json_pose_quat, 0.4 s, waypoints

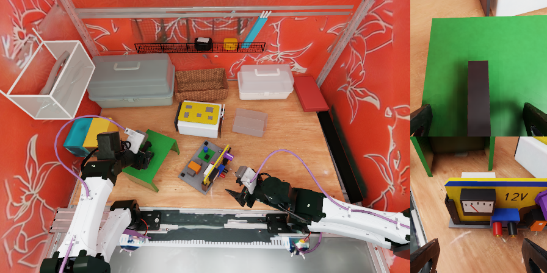R 114 -70 134, 46 76 -46, 85 -52 0, 72. L 234 273 134, 62 -25 -74, -39 -92 -1, 75. Camera -117 12 845, 51 3 -86, 2 -100 -2
{"right": {"position": [0.114, -0.070, 0.134], "rotation": [0.252, -0.745, -0.420, -0.452], "gripper": 0.072}, "left": {"position": [0.234, 0.273, 0.134], "rotation": [0.066, 0.915, -0.185, 0.352], "gripper": 0.075}}

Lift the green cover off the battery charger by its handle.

{"right": {"position": [0.125, -0.064, 0.118], "rotation": [0.228, -0.753, -0.412, -0.458]}, "left": {"position": [0.210, 0.274, 0.165], "rotation": [0.082, 0.915, -0.211, 0.334], "gripper": 0.076}}
